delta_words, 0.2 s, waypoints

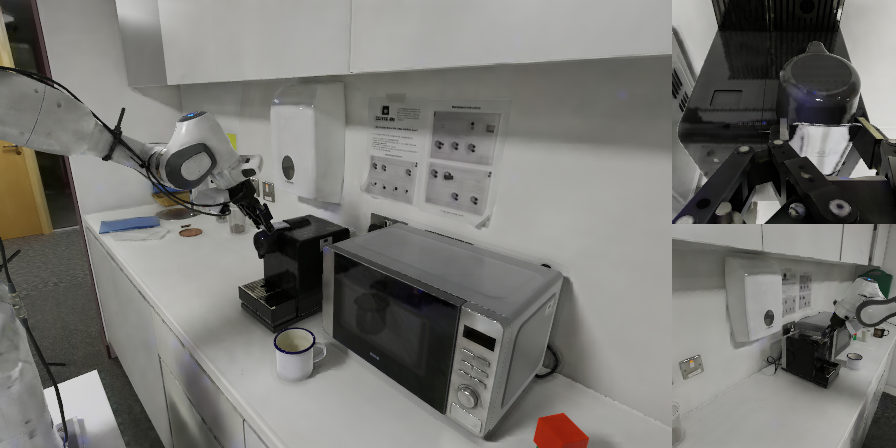R -188 322 941, 37 86 34, -69 1 73, 52. Camera 576, 1 31 95, 100 -2 0

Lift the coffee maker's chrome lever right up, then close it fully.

R left 4 down 19 near 5 tipleft 1 close 41
